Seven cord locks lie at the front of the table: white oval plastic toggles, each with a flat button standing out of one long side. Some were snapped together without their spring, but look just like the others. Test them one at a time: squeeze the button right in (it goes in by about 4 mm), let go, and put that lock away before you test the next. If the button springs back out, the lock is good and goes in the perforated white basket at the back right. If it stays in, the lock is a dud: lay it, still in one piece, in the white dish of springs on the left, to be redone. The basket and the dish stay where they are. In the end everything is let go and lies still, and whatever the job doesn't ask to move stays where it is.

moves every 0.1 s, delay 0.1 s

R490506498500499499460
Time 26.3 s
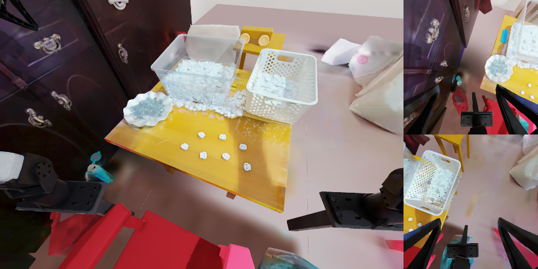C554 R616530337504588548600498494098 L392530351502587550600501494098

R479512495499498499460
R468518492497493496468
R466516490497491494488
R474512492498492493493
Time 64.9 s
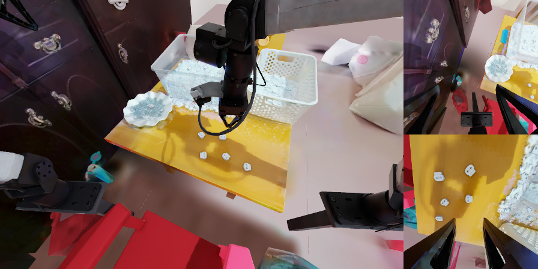C554 R515587327497600498509502600047 L392530351502587550600501494098

R495523498502500496500
R496517497502500497500
R497512499503500498500
R498510501503501498500
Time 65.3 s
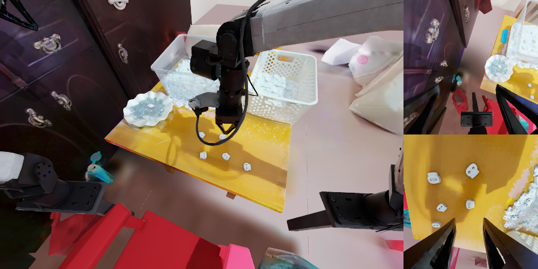C554 R514594326499600498508503600047 L392530351502587550600501494098

R500510501503501498500
R500511500503501498500
R501511499503501497500
R500510500503501498500
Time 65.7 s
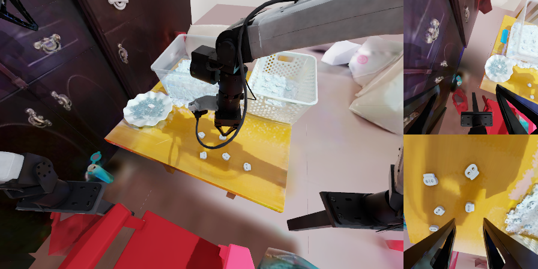C554 R513596326499600498509502600047 L392530351502587550600501494098

R499510500502501498500
R500507500502501498500
R500504500502501498500
R501502500502501498500
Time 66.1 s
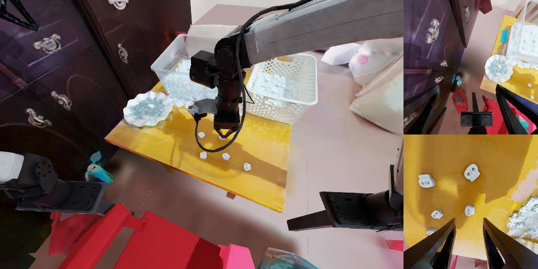C554 R513599326499600498508502600047 L392530351502587550600501494098

R502501499502501498500
R502501499502501497500
R502501499502501497500
R502501499502501497500
R502501499502501497500
R502500499502501498500
R502500499502500497500
R502500499502500497500
R502500499502500498500
R502500499502501498500
R502500499502501497500
R502500499502500498500
R502500499502500498500
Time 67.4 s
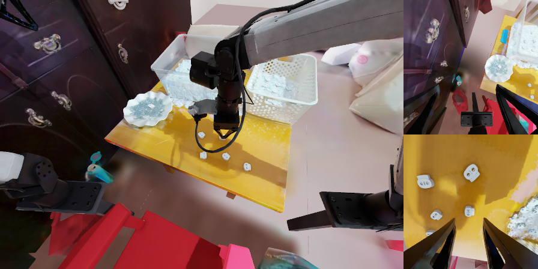C554 R513599326499600498509502600047 L392530351502587550600501494098

R502500499502500498500
R502499499502501498500
R501499499502501498500
R501499499502501498500
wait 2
R502499500
R502499500
hold
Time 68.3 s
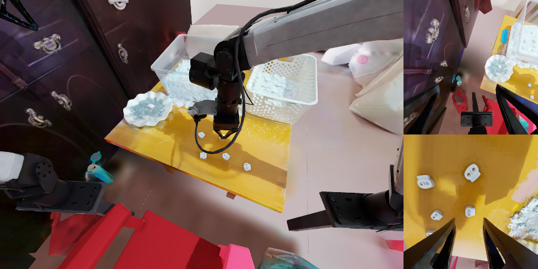C554 R513600326499600499509501600047 L392530351502587550600501494098

hold
hold
hold
hold
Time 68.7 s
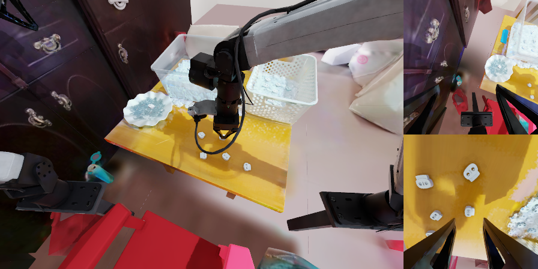C554 R513600326500600500509500600047 L392530351502587550600501494098

hold
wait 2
R501502499
R501505499
R500506500
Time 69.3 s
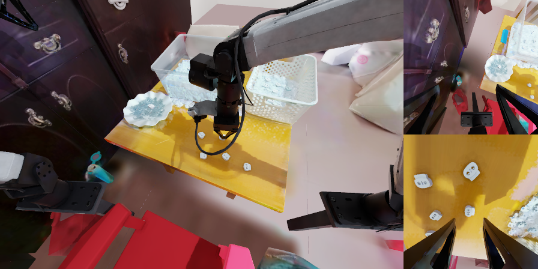C554 R513600326501600500510500600047 L392530351502587550600501494098

R498507501
R496508502
R497509502
R496510503
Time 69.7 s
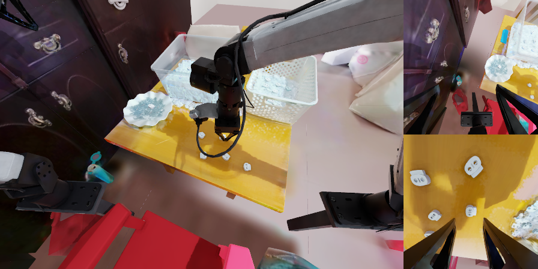C554 R514602325502600499510501600047 L392530351502587550600501494098

R496510503
R495511503
R496513503
R496514503
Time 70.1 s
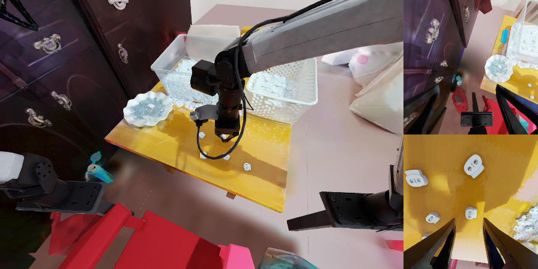C554 R514603325501600500510500600047 L392530351502587550600501494098

R497515502
R497514502
R496513503
R496513503
